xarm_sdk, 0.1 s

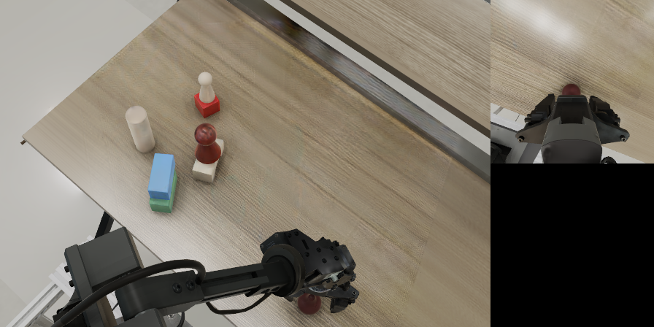R 201 -97 49, 1 -1 -100, 45 -89 2, 48. Camera 7 -146 833, 32 27 -91, 65 -76 0
arm.set_servo_cartesian([200.8, -96.9, 49.0, 179.1, 0.1, 26.7])
arm.set_gripper_position(829)

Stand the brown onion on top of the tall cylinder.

arm.set_servo_cartesian([199.4, -96.1, 24.7, 179.9, 0.2, 26.3])
arm.set_gripper_position(850)
